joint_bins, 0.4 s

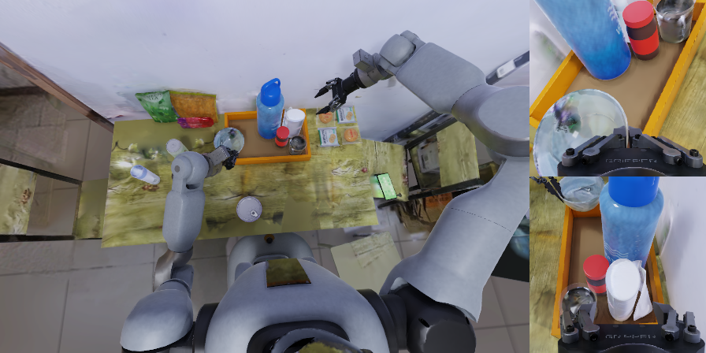R joints -140 -59 66 56 76 6 -63, 613 -205 233, 5 57 -82, 100 -8 0, 69. L joints 62 -72 -23 -112 48 42 78, 489 113 122, 47 -39 -79, -85 -45 -28, 4. Camera 160 34 957, 25 -3 -97, -8 -100 1

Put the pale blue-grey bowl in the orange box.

128 128 128 128 128 128 128 173 107 105 130 154 149 128 128 0
